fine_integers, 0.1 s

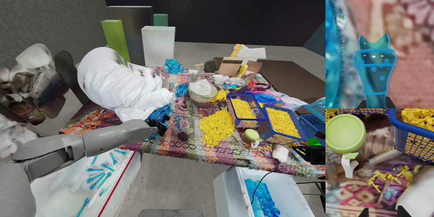R 391 -597 194, 71 0 -71, 0 -100 0, 22. L 613 58 17, 43 -32 -85, -66 -75 -5, 15. Base. Camera 161 59 715, 69 0 -72, 0 -100 0
39054,-59706,19381,-29004,-59,-12029,2217,61306,5803,1684,26872,-10419,8016,1466,0,0,0

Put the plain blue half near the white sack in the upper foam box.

39076,-59687,19395,-29007,-58,-12027,2165,59439,6637,3776,26847,-10449,7803,0,-2,5,2
